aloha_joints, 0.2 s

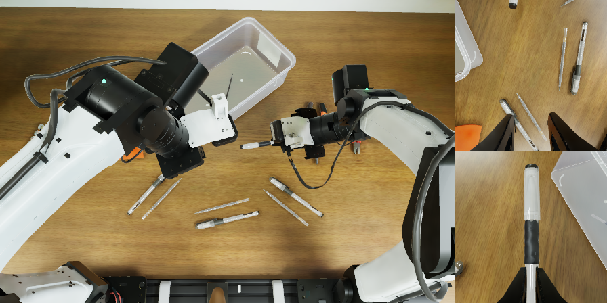R joints 1 102 59 -40 -45 -102, 314 -118 90, 6 71 -70, 95 18 26, 9. L joints -35 87 78 -69 9 33, 239 56 203, 9 -25 -96, -93 -37 1, 26. Camera 39 -1 747, 36 -1 -93, 1 -100 1
[-0.616, 1.510, 1.368, -1.212, 0.152, 0.568, 0.28, 0.026, 1.774, 1.029, -0.705, -0.787, -1.786, 0.09]

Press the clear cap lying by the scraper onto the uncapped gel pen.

[-0.602, 1.496, 1.334, -1.212, 0.141, 0.596, 0.28, 0.108, 2.070, 1.465, -1.043, -0.498, -1.884, 0.00]
